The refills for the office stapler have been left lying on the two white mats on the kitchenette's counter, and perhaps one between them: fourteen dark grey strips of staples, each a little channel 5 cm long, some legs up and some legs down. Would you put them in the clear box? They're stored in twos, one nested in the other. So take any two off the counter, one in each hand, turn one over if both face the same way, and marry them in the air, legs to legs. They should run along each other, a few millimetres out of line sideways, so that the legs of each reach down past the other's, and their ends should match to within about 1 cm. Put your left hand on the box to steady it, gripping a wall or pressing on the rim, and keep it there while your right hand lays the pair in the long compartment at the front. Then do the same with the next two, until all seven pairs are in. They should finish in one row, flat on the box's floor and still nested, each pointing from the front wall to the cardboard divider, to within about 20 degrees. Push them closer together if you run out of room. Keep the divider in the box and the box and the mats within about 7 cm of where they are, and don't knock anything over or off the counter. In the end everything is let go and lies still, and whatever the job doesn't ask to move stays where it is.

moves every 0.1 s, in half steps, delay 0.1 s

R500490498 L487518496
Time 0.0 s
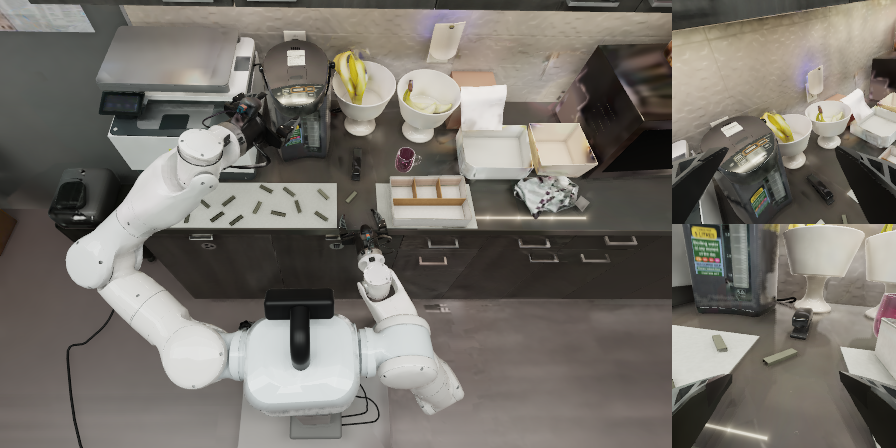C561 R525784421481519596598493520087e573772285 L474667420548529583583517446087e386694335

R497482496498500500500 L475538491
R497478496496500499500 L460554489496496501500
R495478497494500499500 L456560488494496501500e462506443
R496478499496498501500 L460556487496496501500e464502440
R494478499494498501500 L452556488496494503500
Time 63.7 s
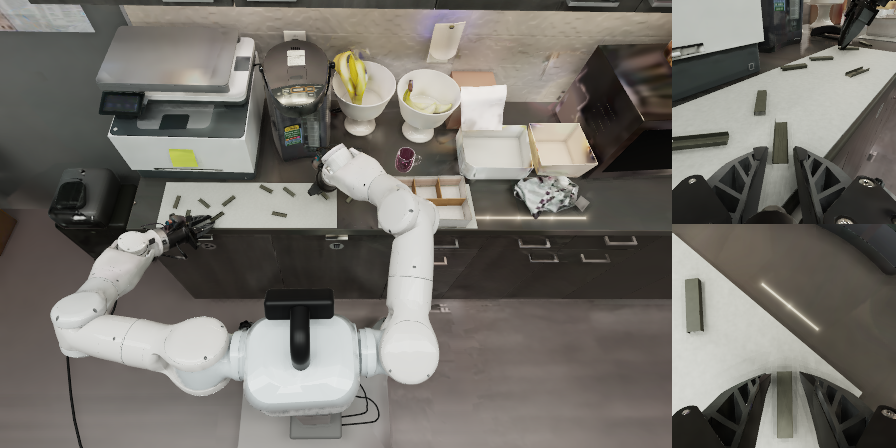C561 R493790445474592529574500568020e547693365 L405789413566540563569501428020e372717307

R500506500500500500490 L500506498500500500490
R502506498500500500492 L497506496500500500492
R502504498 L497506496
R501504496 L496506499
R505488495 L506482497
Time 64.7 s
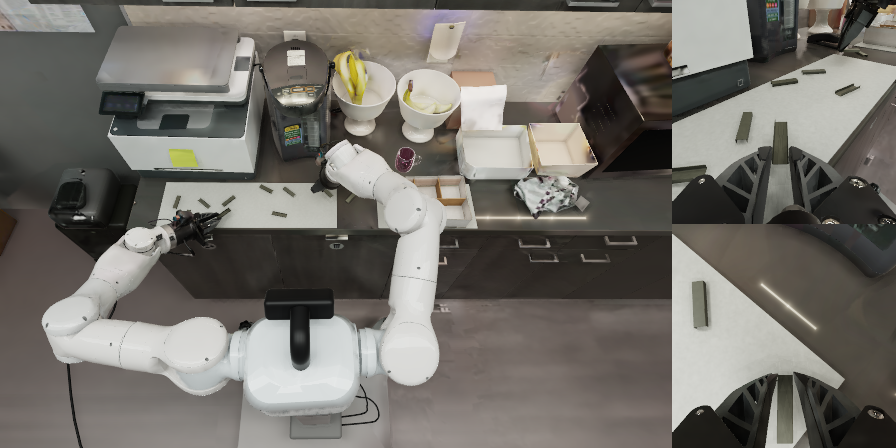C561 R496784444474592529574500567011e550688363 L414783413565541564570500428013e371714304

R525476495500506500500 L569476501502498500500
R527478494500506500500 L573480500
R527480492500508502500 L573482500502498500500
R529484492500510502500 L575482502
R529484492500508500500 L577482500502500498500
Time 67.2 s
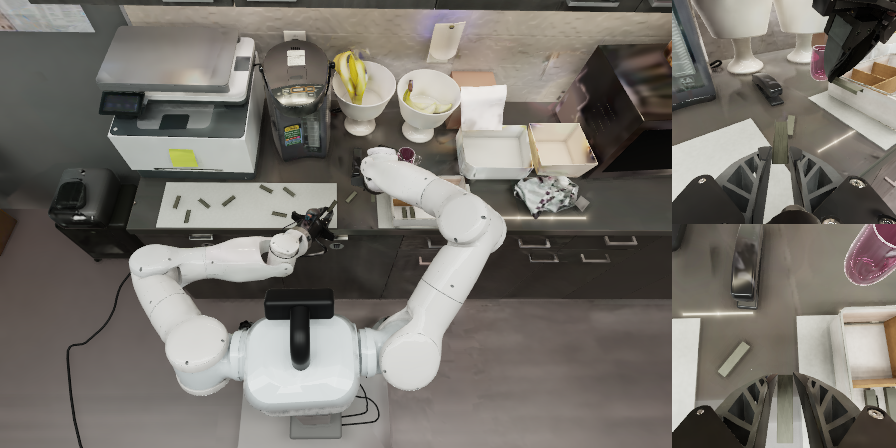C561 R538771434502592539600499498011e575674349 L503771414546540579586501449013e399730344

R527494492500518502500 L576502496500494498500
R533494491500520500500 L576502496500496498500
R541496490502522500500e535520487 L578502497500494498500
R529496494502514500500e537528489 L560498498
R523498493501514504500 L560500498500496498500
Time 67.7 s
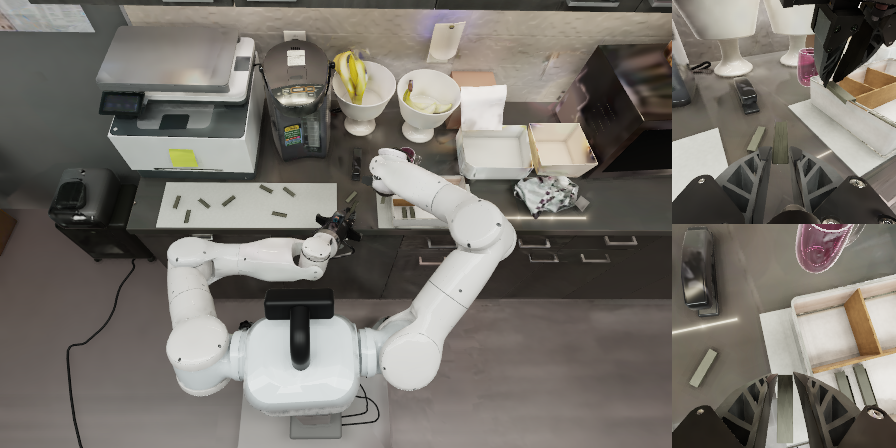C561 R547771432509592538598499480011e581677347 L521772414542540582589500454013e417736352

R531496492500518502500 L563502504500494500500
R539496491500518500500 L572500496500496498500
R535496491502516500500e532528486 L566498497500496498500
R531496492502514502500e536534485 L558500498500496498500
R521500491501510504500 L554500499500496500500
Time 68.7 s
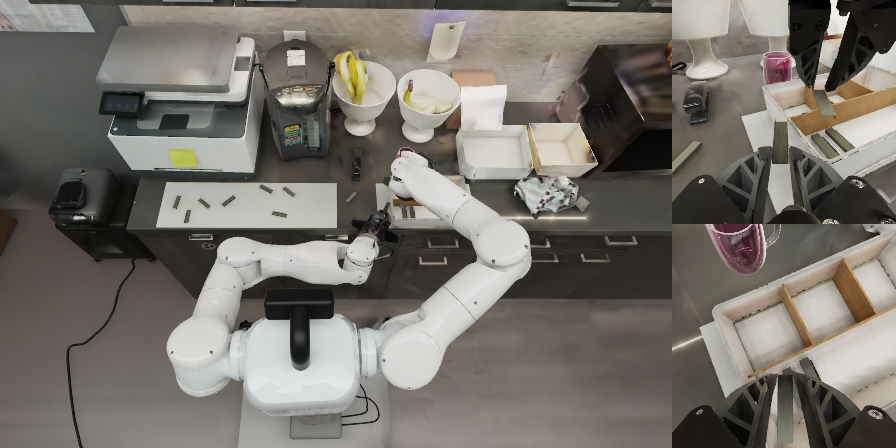C561 R565771428517592535592499461011e593685340 L546773414536540584592500461013e445740354

R508496497 L520498501
R500496502 L524498501
R498494502 L528498500
R498494502 L526498500
R498494502e508514497 L522498501
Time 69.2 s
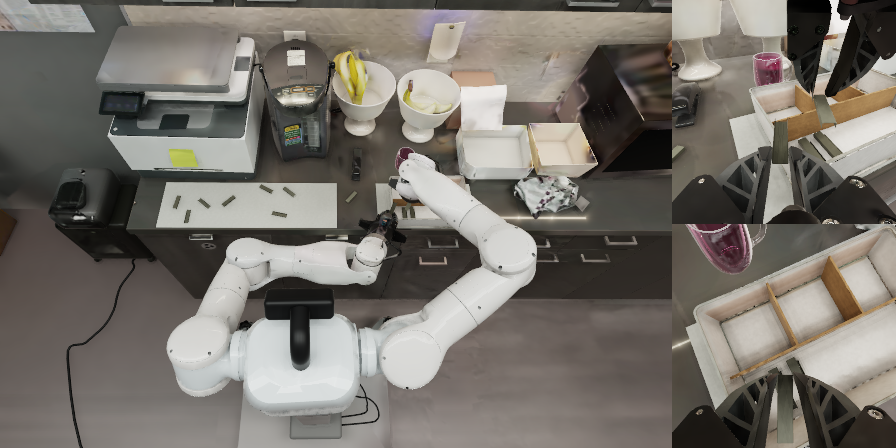C561 R568771426516592535592499461011e596688338 L551774414536540584592500461013e451740354

R498496502e508516497 L518500500
R496500501 L516500500
L516500500
L516498502
L514498500
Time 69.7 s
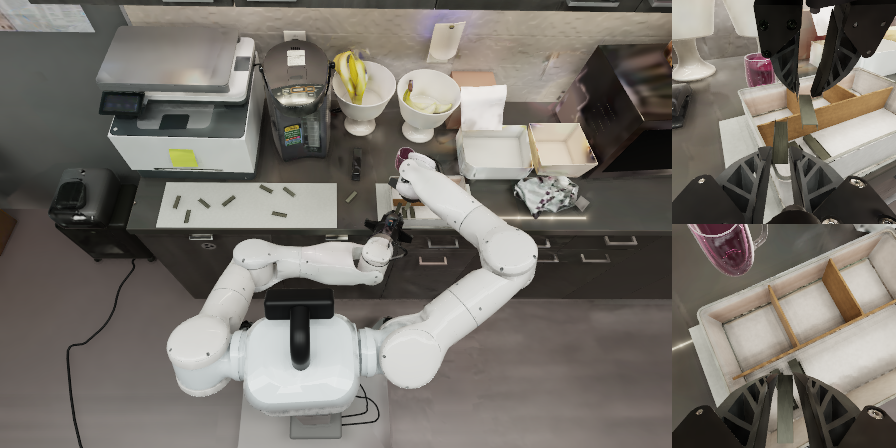C561 R568770427516592536592499461011e597689338 L555774414536540584592500461013e455740353

L508498501
hold
hold
hold
hold
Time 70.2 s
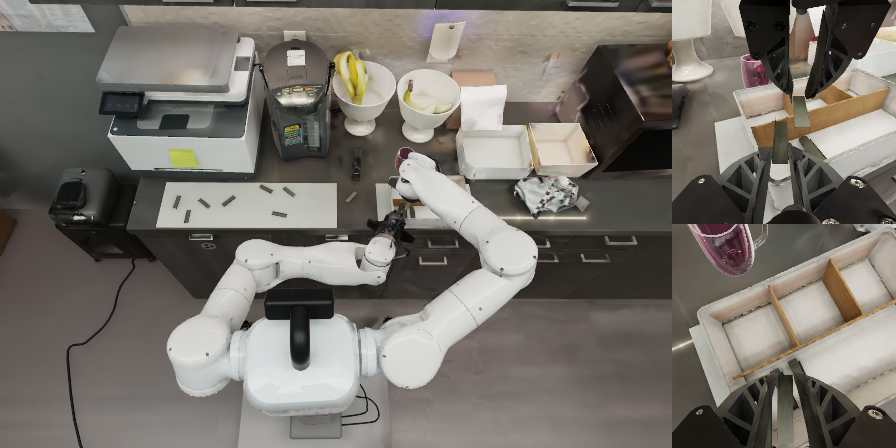C561 R568770427516592536592500461011e597690338 L557774414536540584592500461013e457740353

L514498496498500500500
L527496492496502503500
L523496493
L518494496
L516498496
L514492498
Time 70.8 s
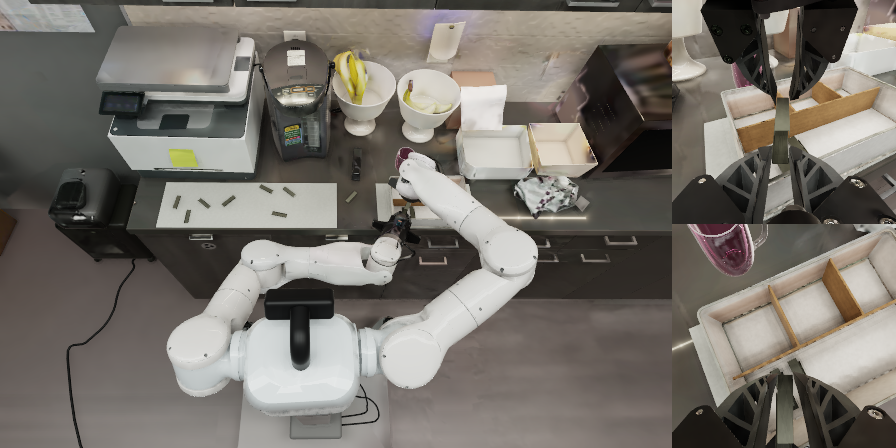C561 R568770427516592536592499461011e597690338 L561773413536542583592500460013e460739352

L509490505
L503488510
L503488508
L501490508
L501494510
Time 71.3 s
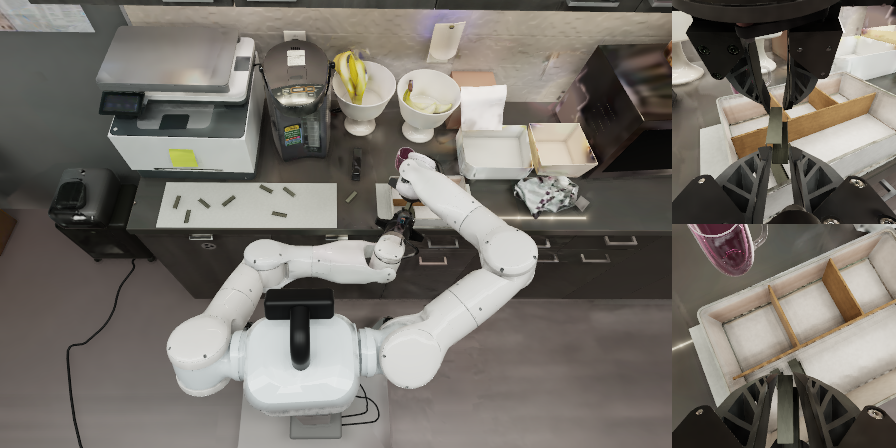C561 R568770427516592536592499461011e597690338 L563771414536542583592500460013e462738352

L499496510
L499496508
L501498506
L501498504
hold
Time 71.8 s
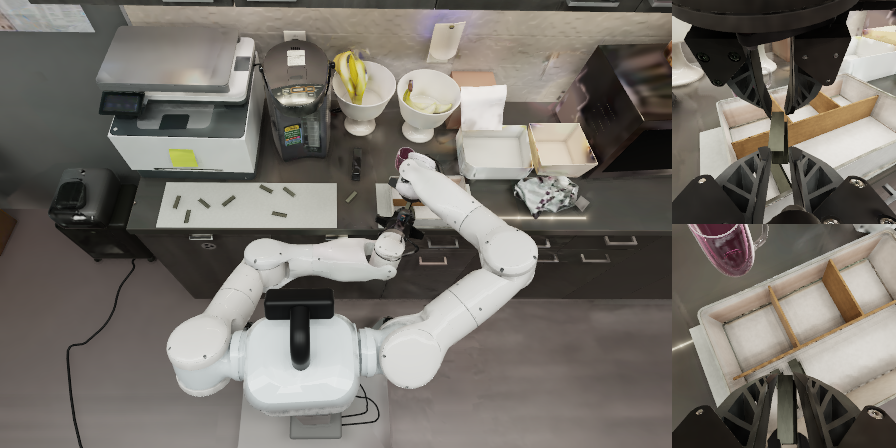C561 R568770427516592536592499461011e597690338 L563771416536542583592500460013e462737352

hold
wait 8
R502500500500500500511
R502500500500500500511
R499502492498502502508
R496504484497502505500
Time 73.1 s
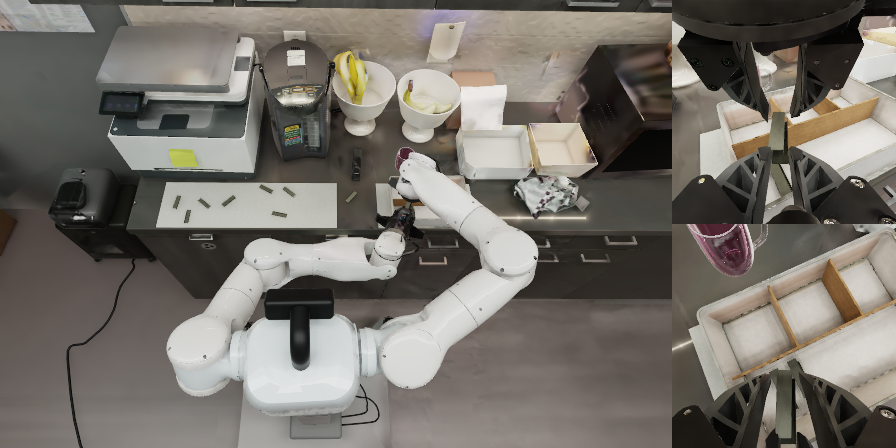C561 R568771426516592535592500461021e597690337 L563770416536542583592500460013e463737352

R496502488
R497500492498502502500
R499498496498502502495e506516499
R502498502500500500495e506518499
R501498504500500500490
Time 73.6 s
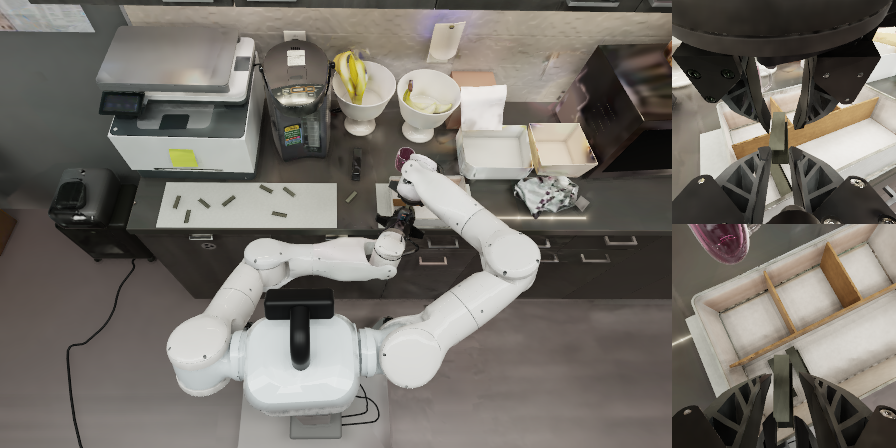C561 R567771424514593533591501459019e598691337 L563770416536542583592500460013e463737352

R502498502500500500492
R503498504502500500495
R503498504502500500495
R502498502502500500495 L498500500498500500514
R502498502500500500505
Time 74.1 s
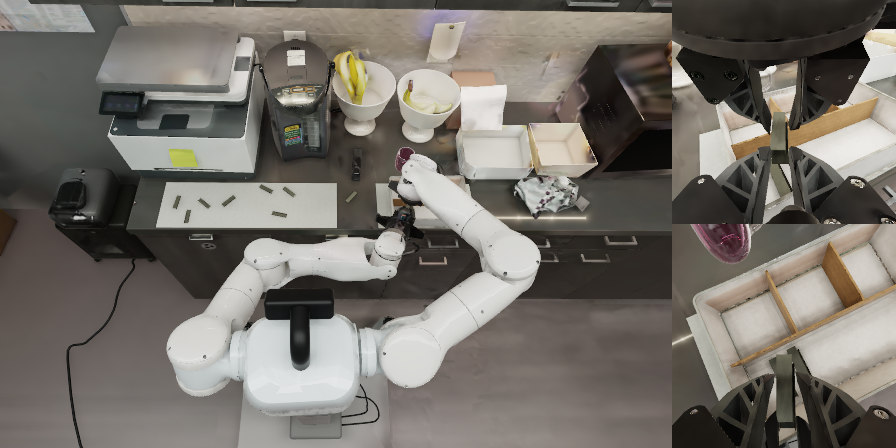C561 R567771424514593533592501460015e599692337 L563770416536542583592500460015e463737352

L500500500500500500496
L500500500500500500489
L500500500500500500493
hold
hold
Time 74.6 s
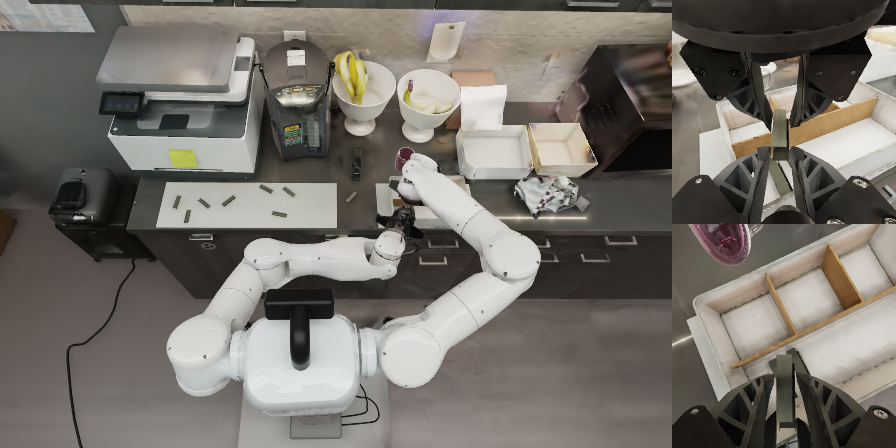C561 R567771424514593533592501460015e599692336 L563770416536542583592500460015e462737352

hold
L500500498500500500512
L499500494500500500512
L500500488500500500522
Re504514499 L502500486500500500516
R506500501502492500500e511518490 L500506488502498500482
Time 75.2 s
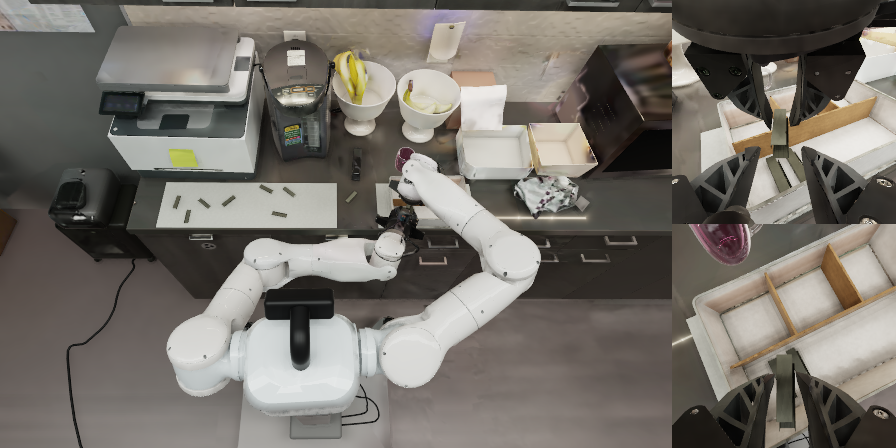C561 R567771424514593533592501460015e599693336 L563770415536542583592500460037e462737352

R514502502502484500500 L497510492504496497475
R518504502502480500500 L499514494506496497486
R518504502502480500500 L497514494506496499500
R520504499500480500500 L497516494504494499500
R518502500502480500500 L497514496504494497500
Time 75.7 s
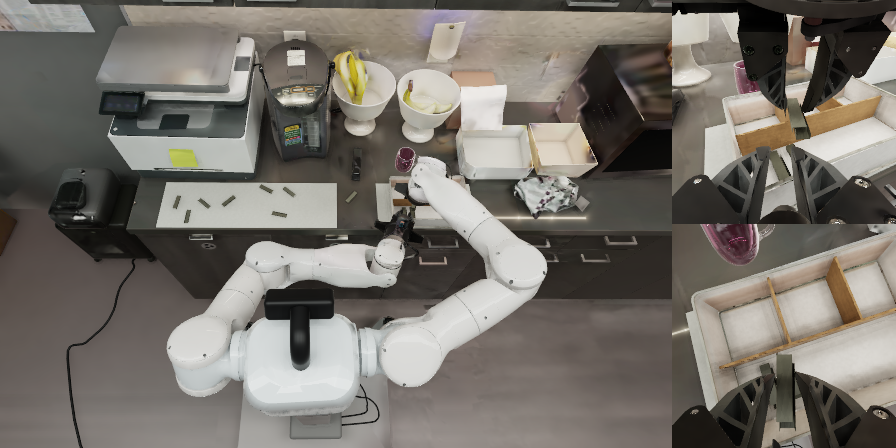C561 R571772425508593536597501475015e602695332 L562772414533538586593500464016e463739351

R522502501502482498500 L499514494506494497500
R520502501502482498500 L497514494506494499500
R521502503502480500500 L501516494
R522504501502482500500 L502514498
R522502501502482500500 L502514498
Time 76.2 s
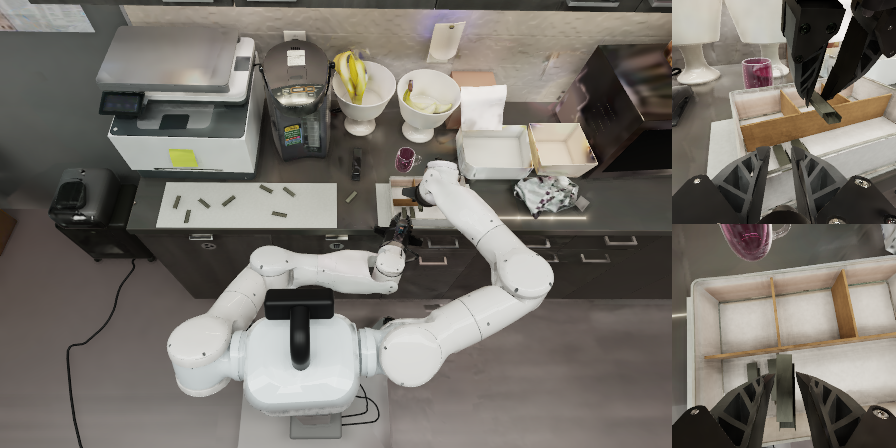C561 R576772425502592539600500493015e605697328 L561775413530534589595500468016e465741349

R521502503502480500500 L502514498e501516490
R514526502500490500500 L504510497e499514492
R506552501 L501510496
R502562498 L501510496
R504558497 L501510496
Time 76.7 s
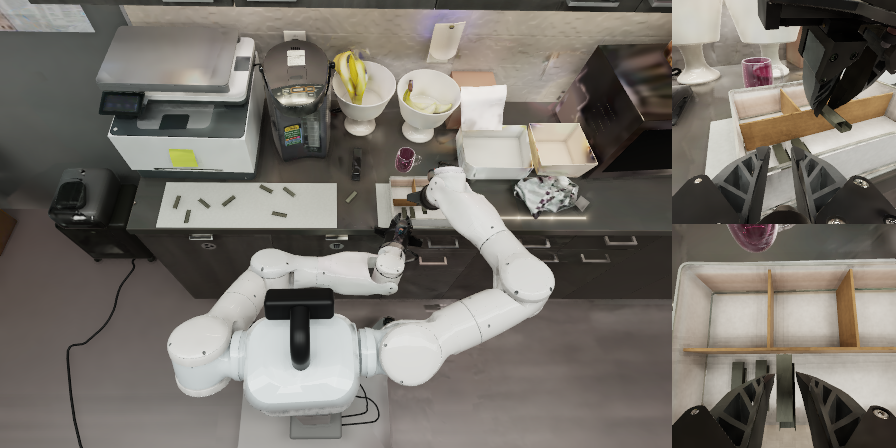C561 R578779426498592539600501504015e606700327 L561776414530533590595500468016e465743348

R504534499 L501510496
R504528499 L501510496
R503528504 L501508496
R502524500 L501508496
R504518499 L501510496
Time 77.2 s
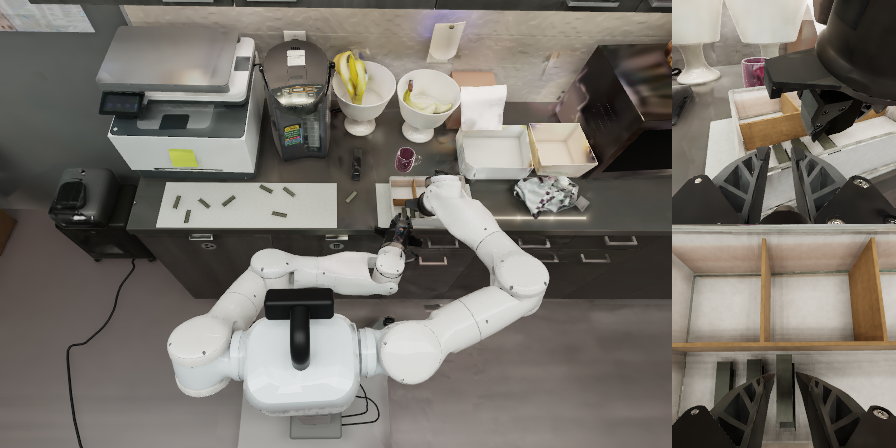C561 R578787426498592539600501504015e605702329 L561776414530533590595500468016e465743348

R504516499 L501508496
R504512497500500498514e498492502 L499508496
R502504500500500498506e498492502 L499508496
L501508496
L499508496
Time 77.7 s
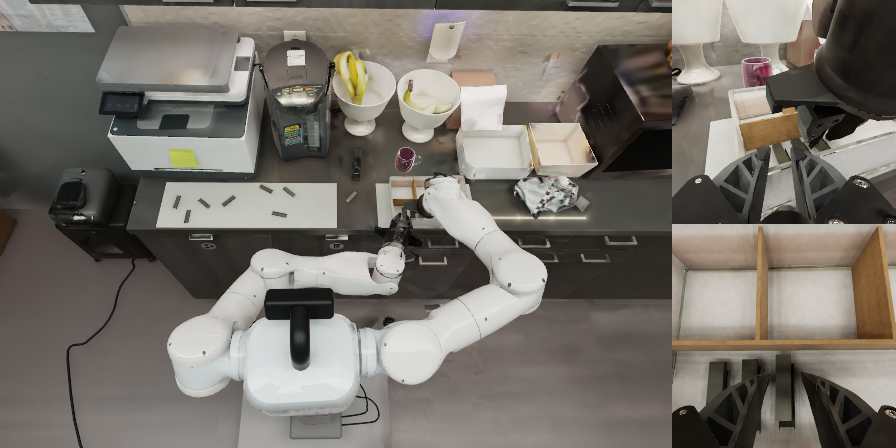C561 R579790426498592539600500504023e605701330 L561776414530533590595500468016e465743348

L499508496
L499508496
L499508496
R502496500 L499508496
R502490500 L499508496
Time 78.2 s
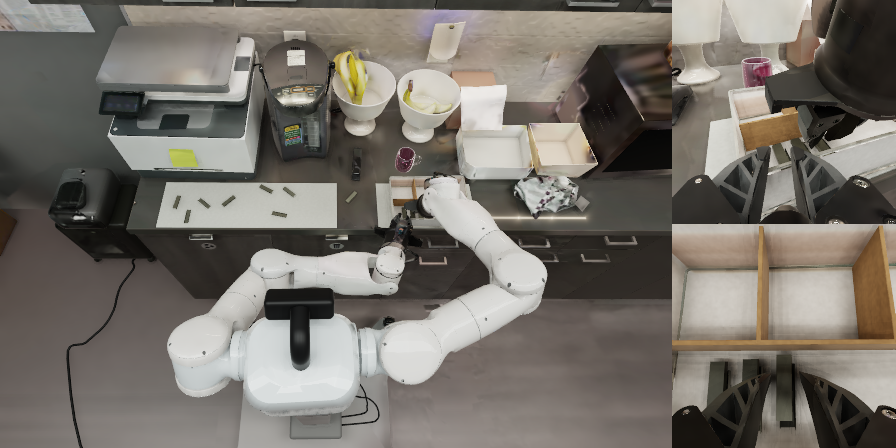C561 R579790426498592539600500504021e605701330 L561776414530533590595500468016e465743348

R500484500 L499508496e497512492
R499480504 L499508496e497514492
R497480505 L499510496
R496480503 L500508498
R496486503 L500508498
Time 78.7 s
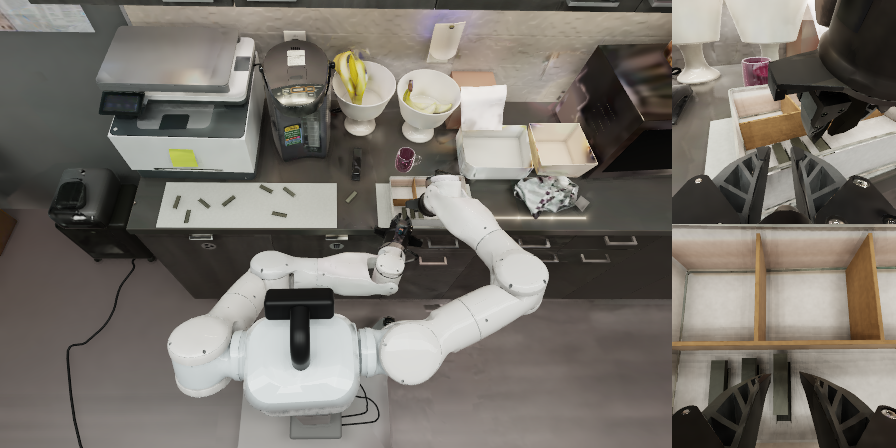C561 R579787426499592538600500503021e605701329 L561776413530533590595500468016e465744347

R494492503 L500508498
R496496503 L500508498
R496496503 L502508498
R496496503 L500508498
R496496503 L499508496
R496496503 L499508496
L499508496
L500508498
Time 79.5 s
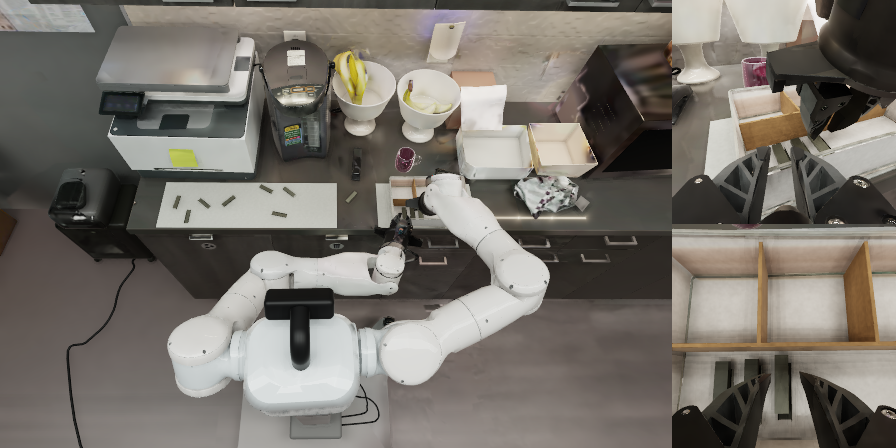C561 R579786426499592539600500503021e605700329 L561776413530533590595500468016e465744347

L500508498
L499508496
L499508496
L499508496
R500480498 L500502498
R502460498 L500496500
R500442500 L492482499
R498438500 L484468498
R486448502 L458470502
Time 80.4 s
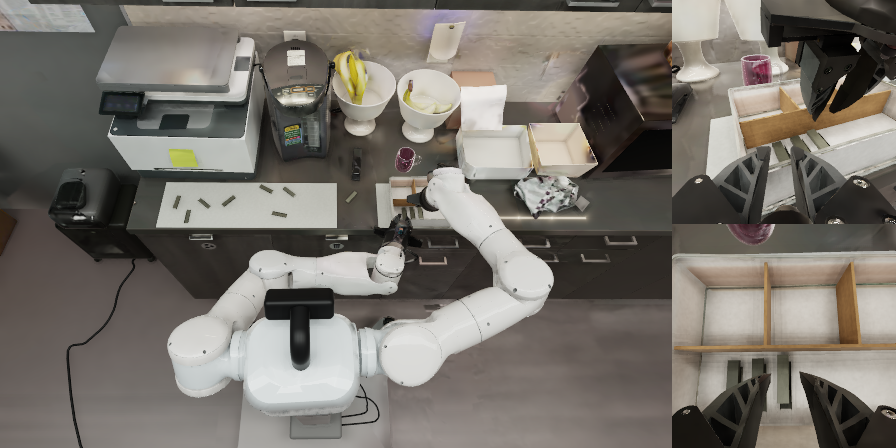C561 R578777425499592538600500504021e605699328 L560775412530535589595500468016e463744348

R478462503 L436480505
R474470503 L428492506
R469480506 L426494506
R463490507 L424494504
R460494505 L422496505
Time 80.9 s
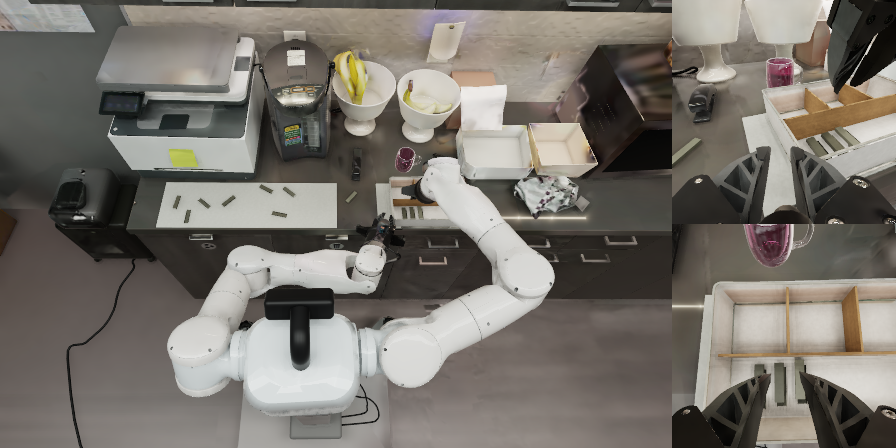C561 R572769426499592539600500503021e604695329 L546773412531535589595500467016e449745351

R462496505502498500500e486478516 L422496505502496500500e430512493
R460500505502496500500e484478516 L422496503e430512487
R464506503 L424498502
R462506505498496500500 L422496505502496500500
R460506505498494500500 L422494505
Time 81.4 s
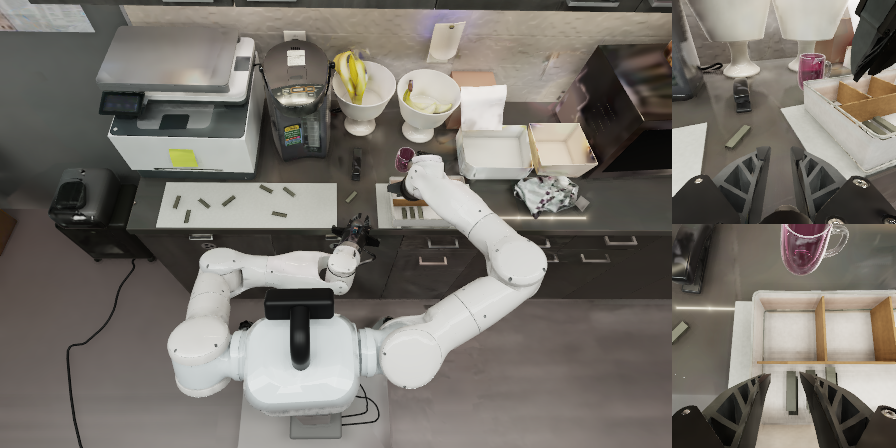C561 R561768428497592540600500506021e600692334 L527774411529535589595500469016e431747349

R463504507500496500500 L424494502
R463504507500496500500 L424496502502496500500
R462504505500494498500 L422496503
R463504507500494500500 L423498500502496502500
R463504507500492500500 L422498503502494502505e437498468
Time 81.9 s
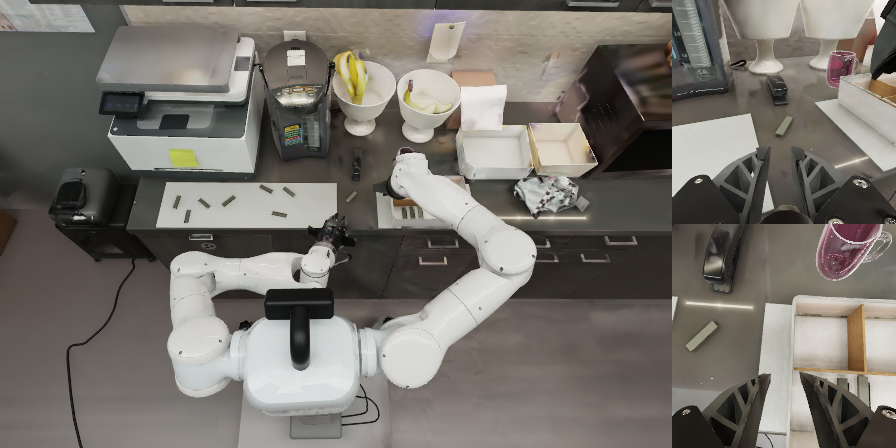C561 R551769430495592539599500511021e596690339 L509774411527535589596499471016e414745345

R463506507500492500500 L423498500502496500505e439496464
R463504507502492500500 L424496502502496500500
R463504507502492500500 L422494503502494500500
R461506507500490500500 L422494503502494500500
R463506507500490500500 L422494503502494502500
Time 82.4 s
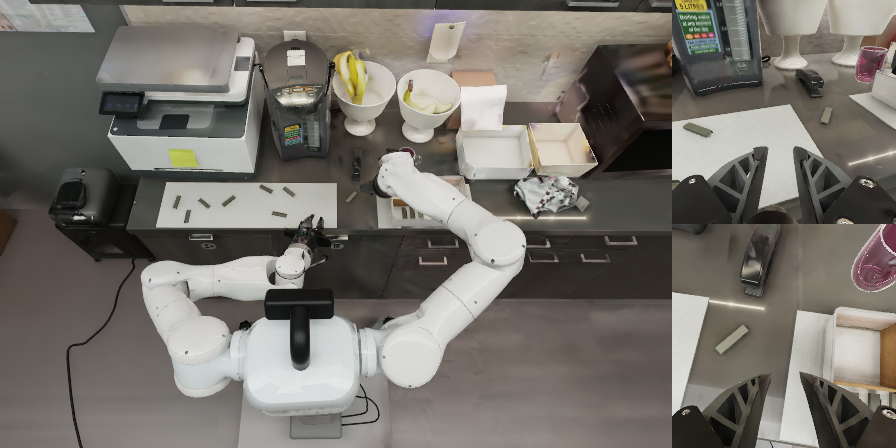C561 R540770431492591540598500519021e592689343 L490775410524536590597499474020e399742337

R465506509500490500500 L422494503504494501500
R463506507500490500500e476490519 L424494502504494499500
R463506507500490498500e474490518 L423496500502494502500
R467506509502488498500 L421496501502494502500
R465506509502488500500 L421496501502494502500
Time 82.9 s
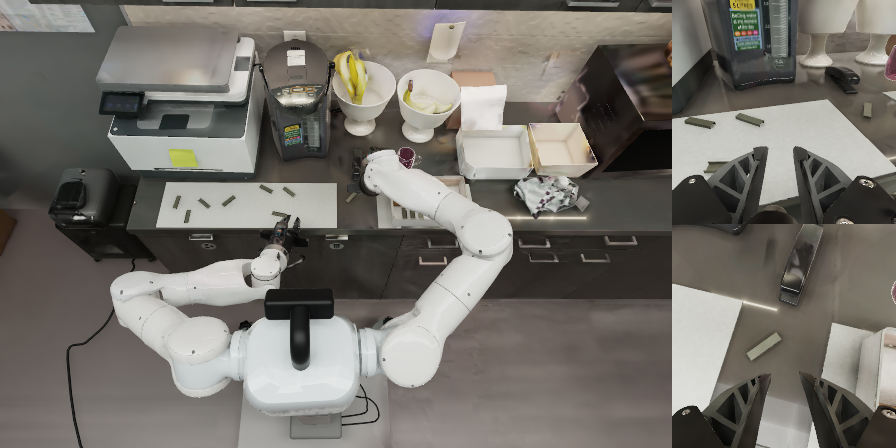C561 R529771433488591539596500529021e586688348 L472776409520536591598499479020e386736327

R465506507500488500500 L421496501502494502500
R463506507500486500500 L423496500502494502500
R463508509500486500500 L421496501500494502500
R465508507500486500500 L423496500500494502500
R463506507500486500500 L422494503502492502500
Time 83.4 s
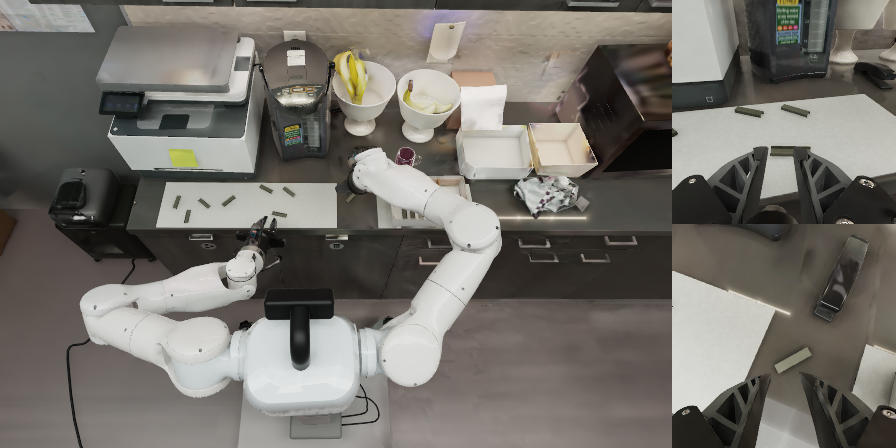C561 R519772434483591538591500541021e581689352 L453777408516537592599499483020e377728315

R463506507500486500500e472492514 L421494501502492502500
R463508507502484500500e470490514 L423496500502494502500
R469508510502486498500 L423494500502494502500
R467508511500488498500 L419496501502494502500
R467508509500488500500 L421496501503494504500
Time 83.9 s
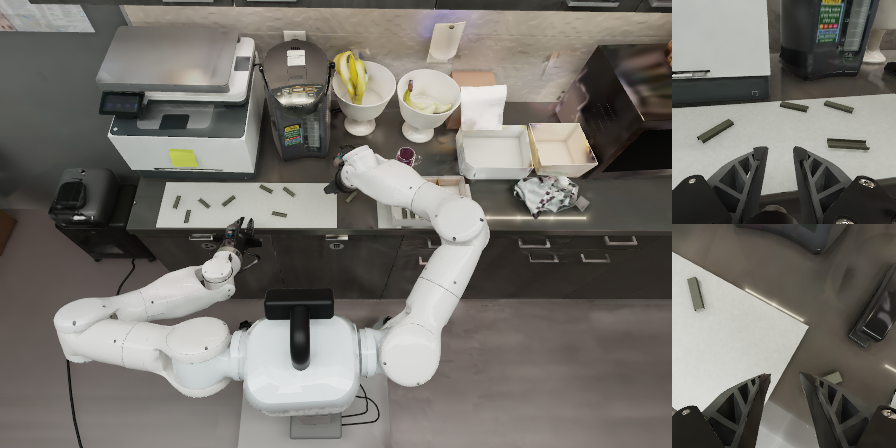C561 R508773436477591536584500554021e574688356 L435777408511537592599498488020e372720304

R463508507502486500500 L421496501503494504500
R457508508502486500500 L421496501500494502500
R463508507500490500500e465492513 L434498501
R463508509500490500500e459492514 L436494503503496504500
R457508514502488500500 L430494501503496504500
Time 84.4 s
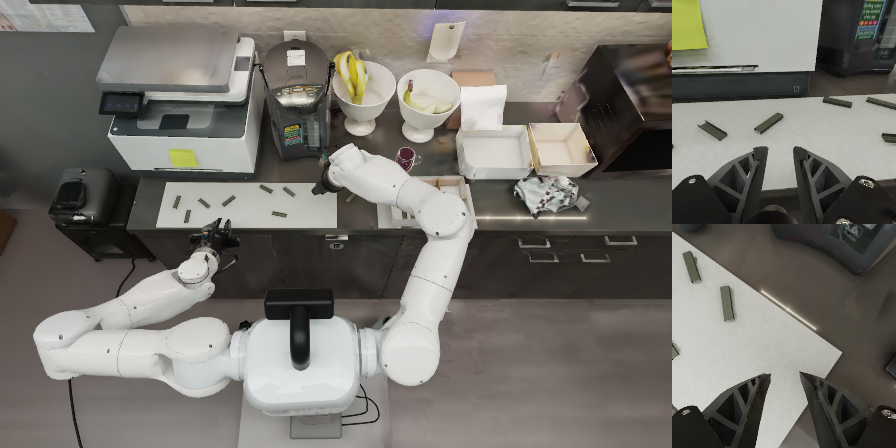C561 R496775437472590533577500564021e566689360 L418778407507538592600499493020e370713295

R471506510500492500500 L448496501
R471508508500492500500 L454496502502496502500
R457506512502490500500 L450496501502496500500
R447510509500490500500 L437498500
R453510510500490500500e447504509 L443498500501496504500
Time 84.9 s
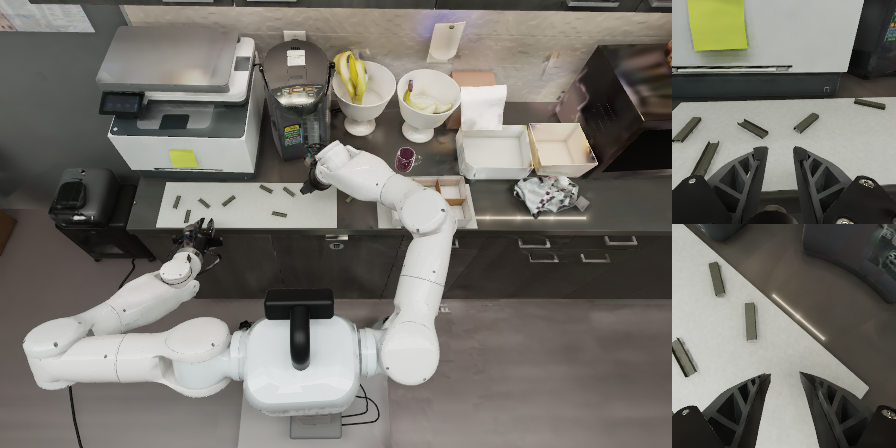C561 R485776439469590531570500571021e556690363 L404778407504537593600499496020e370709291

R461508511500492500500e452502506 L449500499
R470508514502494498500 L456500500
R474510514502496498500 L458500502500498502500
R473514510500496498500 L462500501
R477512511500496500500 L470502502
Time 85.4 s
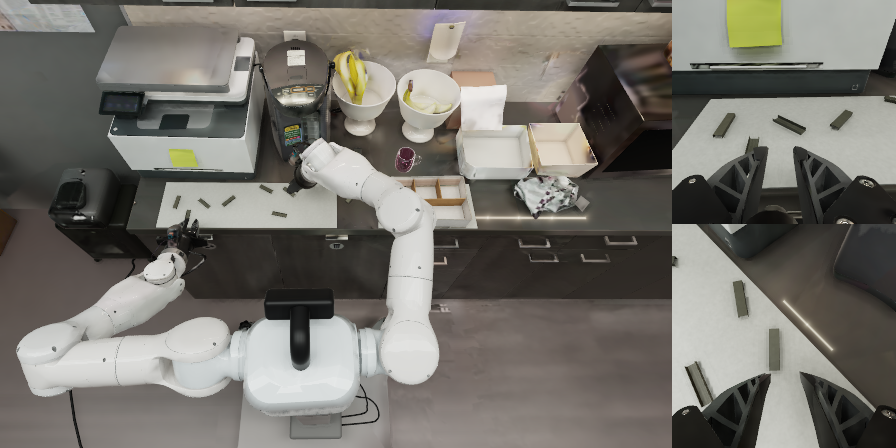C561 R474778440466590528565500576021e545692365 L393779406501538593600499499020e370707288

R481512511 L470504504
R485516512 L477510507
R487520510 L483512508
R493518509e472508500 L491514507
R495516509e474504500 L495510507
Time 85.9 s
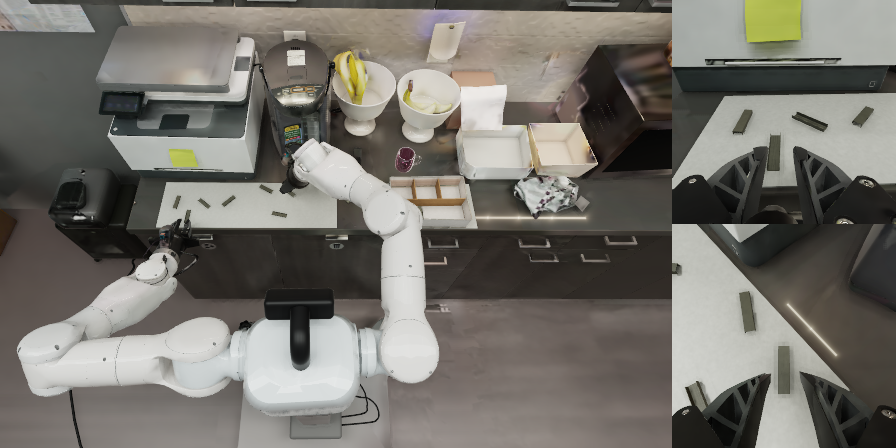C561 R468781442465590528563501577021e539696365 L386781407501538593600500499020e370707288

R498512512 L495510507
R497510510 L497508508
R497512508 L497508506500500502500
R497514508 L497508506
R501510506 L499506504
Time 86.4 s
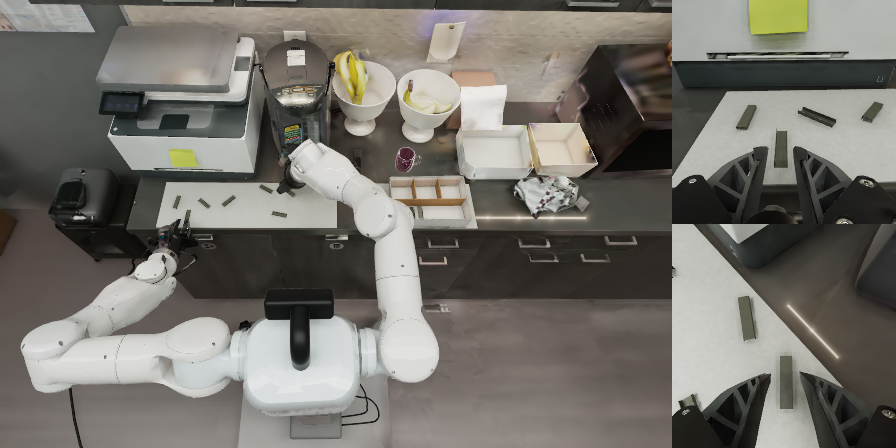C561 R465783444465590528563501577021e534697365 L384784408500538593600500500020e370708289

R505506503 L501500504
R505502503 L505498503
R504502501 L505498503
R504504501 L503496504
R506502501 L503496504
R504502501 L502498502
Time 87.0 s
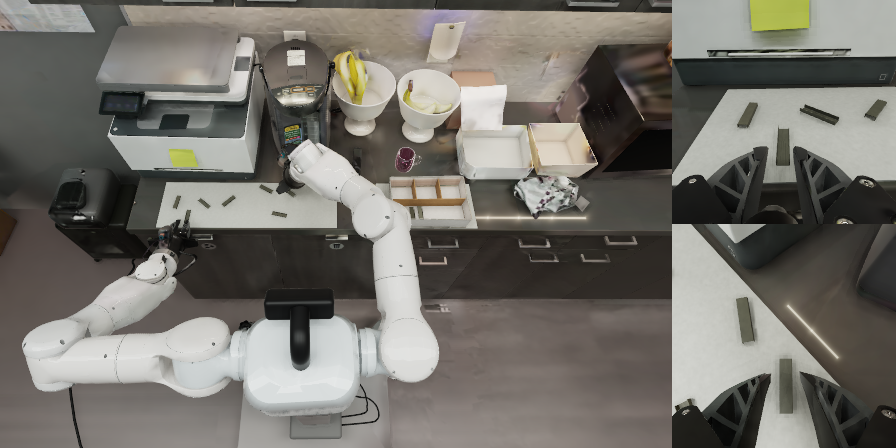C561 R465784444466590528564500577021e533699365 L384785409500538593600500500020e370709290

L502498502
L500498502
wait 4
R494510503 L501508506
R491518507 L501516510
R491520507 L503518508
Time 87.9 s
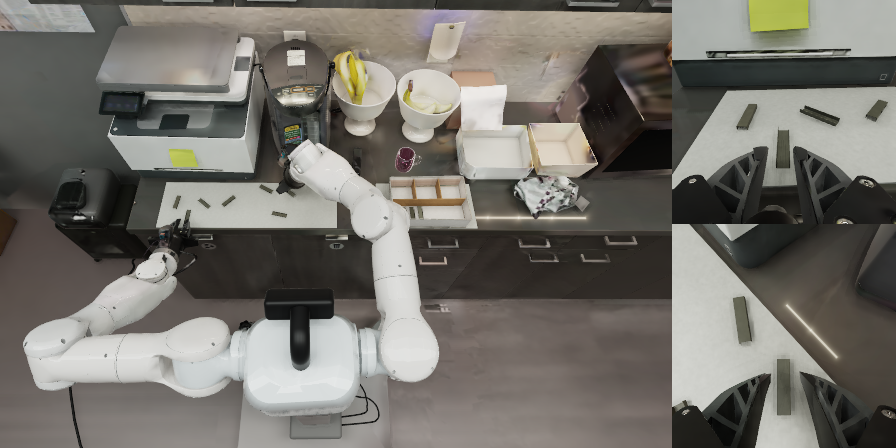C561 R465786445466590528564500577021e532700365 L384785410500537593600500499020e370710291

R495514509 L503516506500500498500
R497512506 L501516504
R497514505 L500516502
R496514503 L502518500
R496510503 L502514500
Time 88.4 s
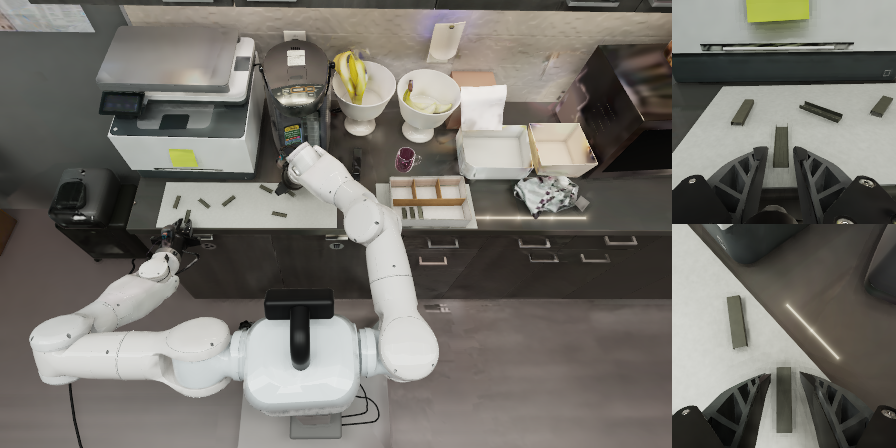C561 R463790446466590528564500577021e528704365 L385788411501537593600500499020e370712294

R498506502500500500494 L500510500500500500496
R500506500500500500494 L500508498
R500506500500500498490 L499508496498500500490
R502506498500500498492 L500506498498500500492
R502506498500500500495 L498506498
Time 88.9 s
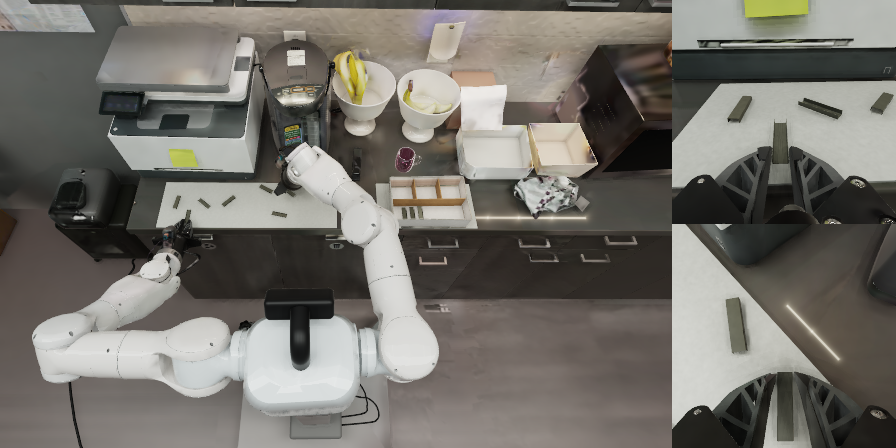C561 R463790447466590528564500577012e527705365 L385790412501536593600500499013e370713294

R504506497 L497506496
R504506497 L499506496
R504506497 L499506496498500500505
R502506498 L499506496
R502506498 L499504496
R502504498 L499504496
R502504498 L499504496
R502506498 L500504498
R502506498 L500504498
R502504498 L500504498
R502504498 L500504498
R502506498 L500504498
R502506498 L500504498
R502504498
R502504498 L500502498
R508484497 L508480497
R513462494 L516456498
R522454495 L539446505
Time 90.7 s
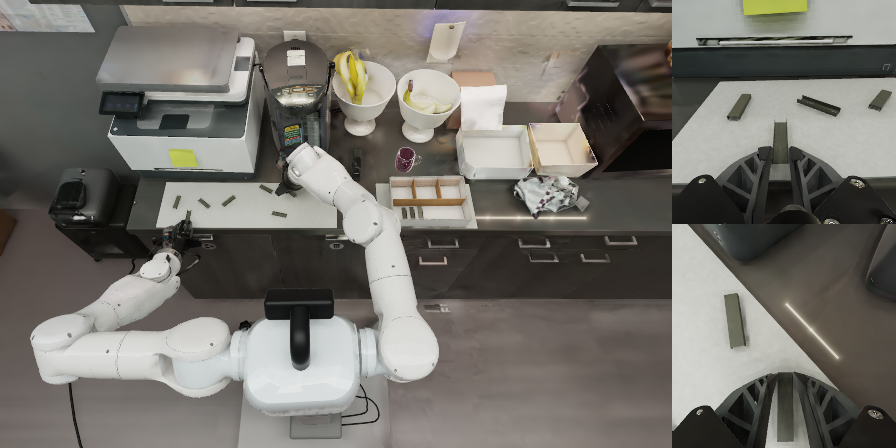C561 R464789446467590528564500577011e529704365 L386789410501539592600500499013e370712294

R524454497 L558444512506500499500
R529462494500502502500 L572452510506502499500
R512474496 L544464510506502499500
R513480494500502502500 L548472512506502497500
R525480493500504502500 L562476510
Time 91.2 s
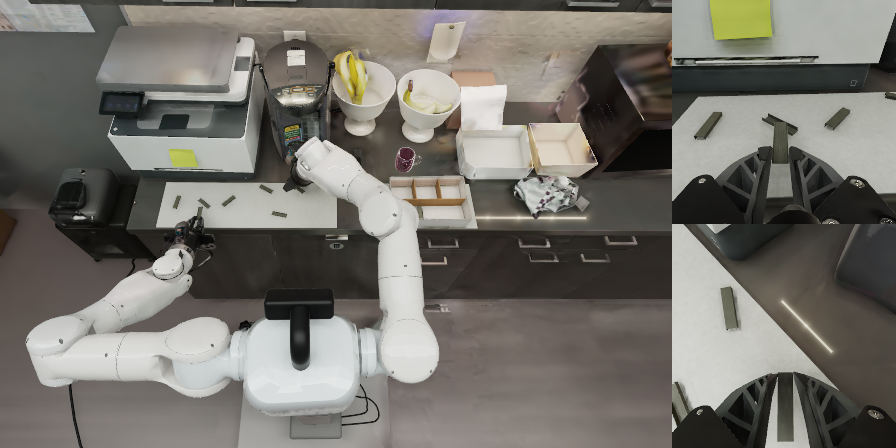C561 R472782445468590528565500576011e537696365 L397782410500539592600500499013e370711293

R536474495502506502500 L584472511504504497500
R518480496 L558476510504504499500
R517482494500504502500 L556474511506504499500
R527482494501506504500e527470492 L566476509
R538480495503508504500e533466489 L582474511506504497500
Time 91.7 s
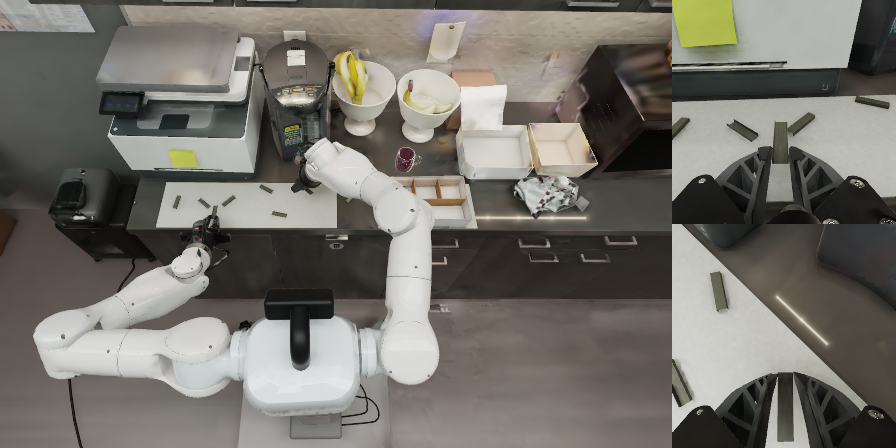C561 R480780443469590529569500573011e545691364 L411780411501539592600501499013e370714297

R528486496 L558476510506504497500
R524486495500506500500 L558476508504504497500
R529484494500510502500 L566476509504504497500
R540482495502512502500 L584472511506506497500
R522486497502508502500 L556476509504504497500
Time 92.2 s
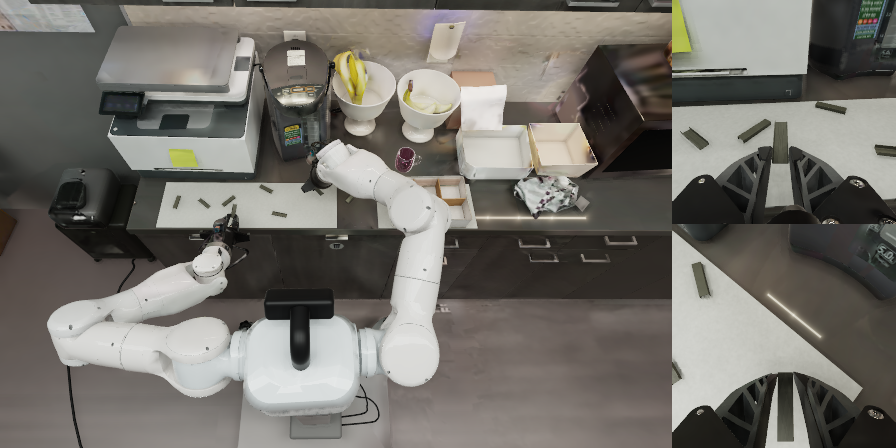C561 R489777441471590532574500567011e553685362 L427778411503539592600501496013e372719304

R520484495500508502500 L560476508504506497500
R529482494500512502500 L566476509504504497500
R540480497502514502500 L584474509506506497500
R522486497502508502500 L558476508506504497500
R524486497500510502500 L560478508503506495500
